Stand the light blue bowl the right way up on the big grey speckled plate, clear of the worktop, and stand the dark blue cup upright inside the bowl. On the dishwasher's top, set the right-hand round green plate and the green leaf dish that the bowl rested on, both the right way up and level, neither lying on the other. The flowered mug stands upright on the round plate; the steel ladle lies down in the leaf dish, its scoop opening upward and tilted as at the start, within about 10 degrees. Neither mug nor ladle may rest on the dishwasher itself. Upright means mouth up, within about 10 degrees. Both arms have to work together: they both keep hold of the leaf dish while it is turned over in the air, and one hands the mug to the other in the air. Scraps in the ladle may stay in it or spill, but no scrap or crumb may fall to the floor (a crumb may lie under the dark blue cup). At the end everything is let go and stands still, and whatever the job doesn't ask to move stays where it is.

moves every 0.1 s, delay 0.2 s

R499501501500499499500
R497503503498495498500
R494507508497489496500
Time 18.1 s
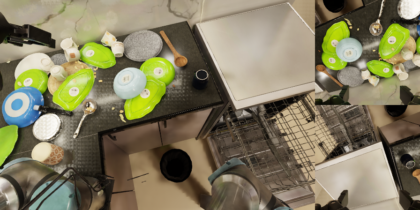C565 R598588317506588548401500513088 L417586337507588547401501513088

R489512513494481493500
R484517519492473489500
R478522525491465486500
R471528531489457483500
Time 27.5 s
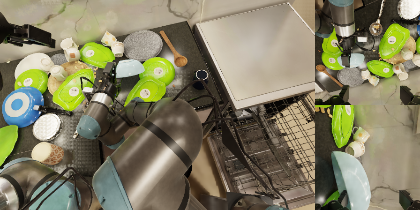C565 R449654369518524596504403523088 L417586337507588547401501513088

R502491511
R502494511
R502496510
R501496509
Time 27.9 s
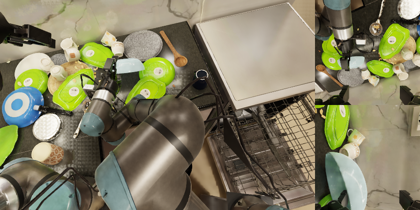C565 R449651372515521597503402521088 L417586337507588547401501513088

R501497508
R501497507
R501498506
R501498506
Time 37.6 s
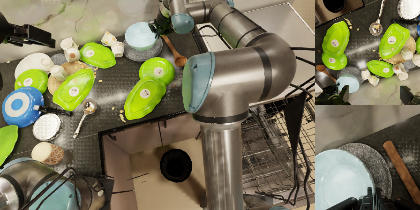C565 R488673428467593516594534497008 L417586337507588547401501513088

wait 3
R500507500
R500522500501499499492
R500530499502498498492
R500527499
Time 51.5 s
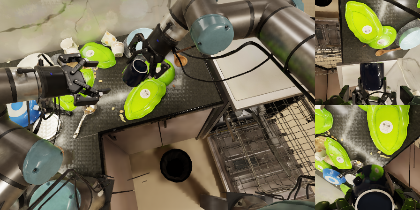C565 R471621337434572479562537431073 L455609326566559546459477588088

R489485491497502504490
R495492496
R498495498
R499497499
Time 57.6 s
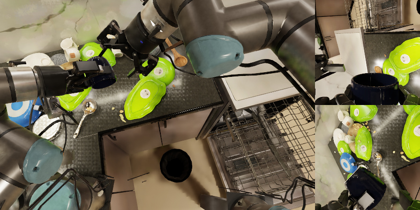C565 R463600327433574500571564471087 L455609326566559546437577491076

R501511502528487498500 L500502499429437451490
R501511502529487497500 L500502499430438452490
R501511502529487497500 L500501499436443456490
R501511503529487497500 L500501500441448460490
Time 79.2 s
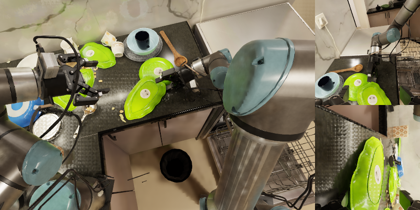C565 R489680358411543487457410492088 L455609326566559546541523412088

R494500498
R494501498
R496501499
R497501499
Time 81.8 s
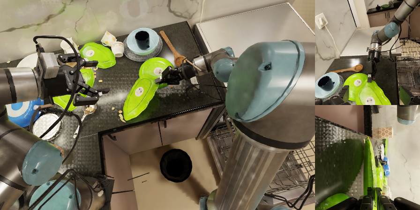C565 R488670357407533487467406495009 L455609326566559546541523412088

hold
hold
hold
hold
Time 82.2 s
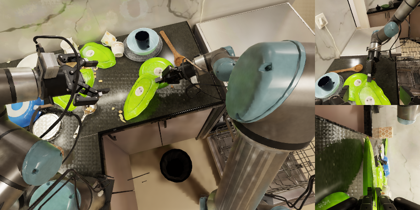C565 R488669358407533487467406494008 L455609326566559546541523412088

hold
R493478500
R479434498
R471411495
R473420495
R480442495500500501495
R488466496
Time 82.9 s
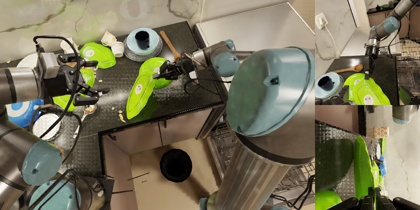C565 R485658358407534487467406494005 L455609326566559546541523412088

R494483498
R497491499
R498496499
R498498500
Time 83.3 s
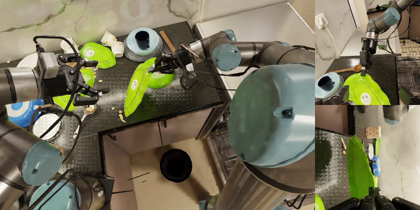C565 R481647357407533487467406493004 L455609326566559546541523412088

hold
hold
hold
hold
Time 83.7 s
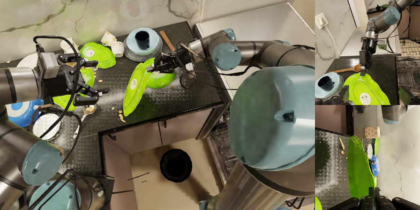C565 R481646357406533487468406494004 L455609326566559546541523412088

hold
R503499503499503501497
R508491510497509505497
R518478519495517512497
R530462527493525519497
R543445529491531527497
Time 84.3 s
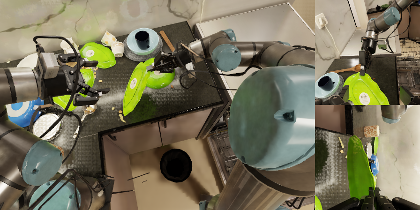C565 R481646358406531489469405495004 L455609326566559546541523412088

R556431526491533534497
R565422516491531538497
R568420505493527539497
R564426495494521536497
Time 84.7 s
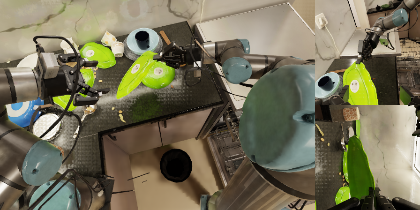C565 R490635365401512511489401507004 L455609326566559546541523412088

R551441490497514529497
R535459490498509519497
R521476492499505511497
R511487495500502506497
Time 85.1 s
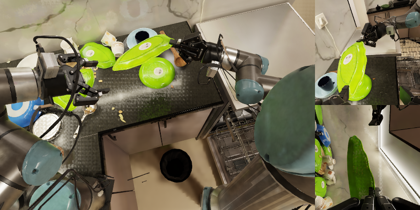C565 R504617365406484530520403511004 L455609326566559546541523412088

R506494497500501503497
R503497498
R502499499
hold
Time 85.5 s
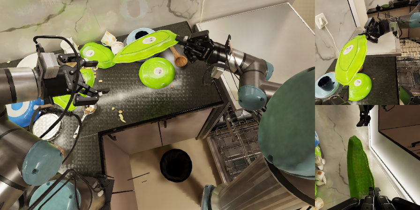C565 R508613364408478532527404511004 L455609326566559546541523412088

hold
hold
hold
R500495500500500501497
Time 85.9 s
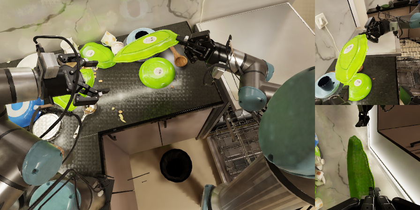C565 R509612364408477533528405511004 L455609326566559546541523412088

R500479498503499505497
R502456493506497512497
R504429482510494519497
R506406467513488526497
R510392447516482530497
R514388425519474532497
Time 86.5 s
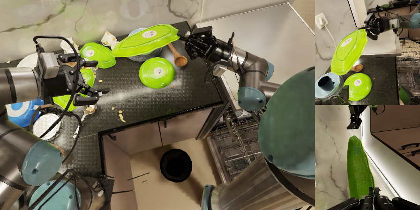C565 R509604362410468530536407508004 L455609326566559546541523412088

R512413435515478525497
R515421421516473523497
R518434413516470520497
R521443406517467518497
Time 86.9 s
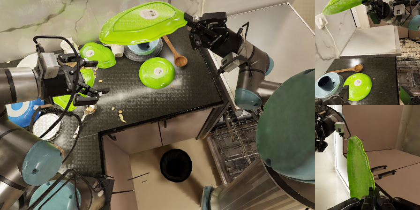C565 R512579349418444510557418504004 L455609326566559546541523412088

R521454409516468514497
R518469426513473510497
R513481449509481506497
R508490470506489503497
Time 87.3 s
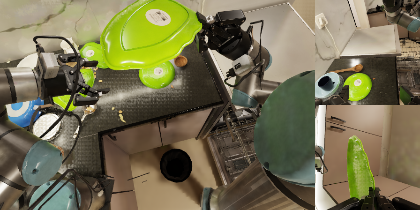C565 R517565328428432483567427509004 L455609326566559546541523412088

R504495484503494501497
R501498493502497500497
R500499497
hold
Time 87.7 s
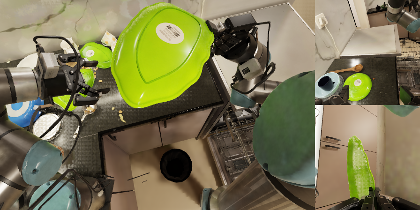C565 R519561319434431471569428513004 L455609326566559546541523412088

hold
hold
hold
hold
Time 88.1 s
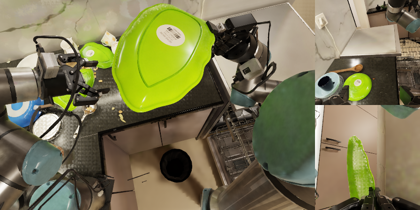C565 R519561318434432469568428513004 L455609326566559546541523412088

hold
L503495500503502500500
L512482500511507499500
L524462497522515498500
L537439492535523497500
L547418483548530496500
L553400472559534495500
L553389459567535493500
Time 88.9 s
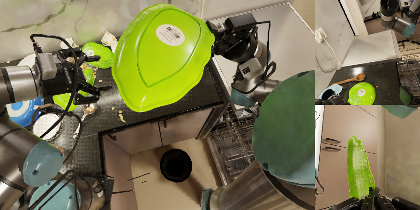C565 R519561318434432469568428513004 L460602325572551547532536412088

L548385448571533491500
L534411455556525492500
L526417450554522491500
L518426449550518491500
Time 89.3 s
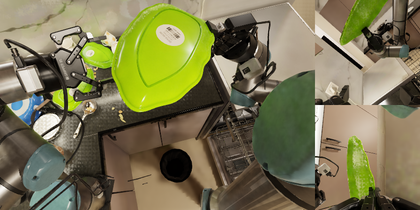C565 R519561318434432469568428513004 L472577318587523544512576436088

L513433450546515491500
L508446458538512492500
L504463471526508494500
L502478482516505496500
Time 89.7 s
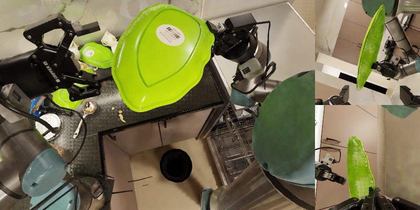C565 R519561318434431469568428513004 L478558306594500534510595471088

L501489490508502498500
L501495495504501499500
L501497498
hold
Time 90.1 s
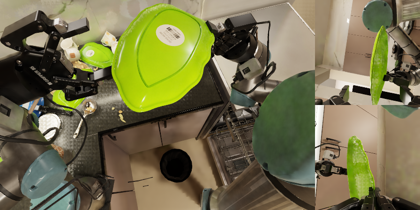C565 R519561318434432469568428513004 L478552301596491528513598487088

hold
hold
hold
hold
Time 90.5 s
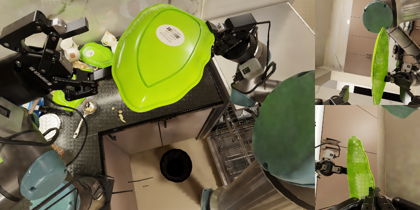C565 R519561318434432469568428513004 L479551300596490528513598488088

L507499503
L521498509499498500500
L528497510
L525498509
L518499506
L511500503
L505500502
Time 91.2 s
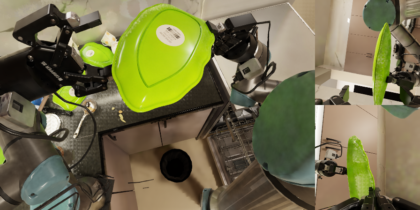C565 R519561318434431469568428513004 L484550302595490529514598488088

L503500501
hold
hold
hold
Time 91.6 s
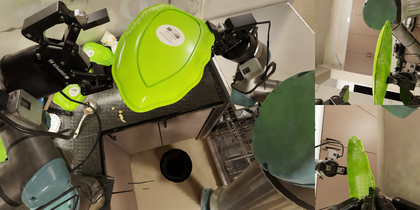C565 R519561318434431469568428513004 L486550303595490529514598488088

hold
hold
L498500500499500500460
L498500499499500500460
L499500499499500500460
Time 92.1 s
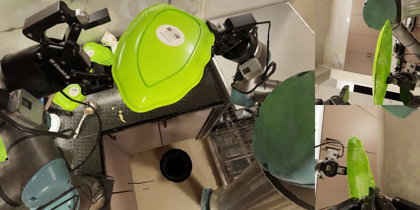C565 R519561318434431469568428513004 L486550303595490529514598488088

L499500499
L499500500500500500460
L500500500500500500460
L500500500500500500460
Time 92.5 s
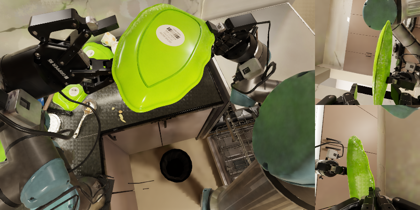C565 R519561318434432469568428513004 L486550303595491529514598487055

L500500500500500500460
L500500500500500500461
L500500500500500500475
L500500500500500500488
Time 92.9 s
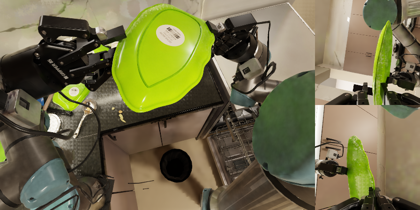C565 R519561318434432469568428513004 L485550303595491529514598487019

L500500500500500500492
hold
hold
R500500501502500502497 L501501500503500501500
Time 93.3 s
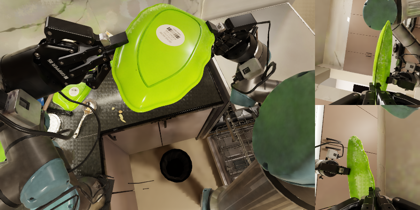C565 R519561318434432469568428513004 L485550303595491529514598487004

R499501502505500503497 L501502500506500502496
R499503504510500505497 L501504500511499505496
R498504507514499507497 L502505501515499507496
R498505508519499509497 L502507501519499509496
R498506510522499510497 L502508501522499510496
R498506510525499511497 L502508501525499511496
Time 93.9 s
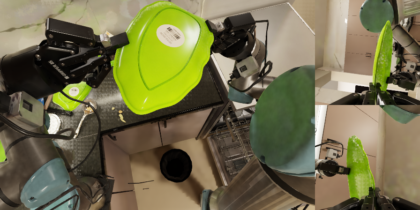C565 R519561319436432464571430508004 L486551303595491529511599495004

R498506510526499512497 L503509501526499512496
R498505510527499512497 L503508501527499512496
R498505509527499512497 L502508501527500512496
R498504508527500512497 L502508500527500512496
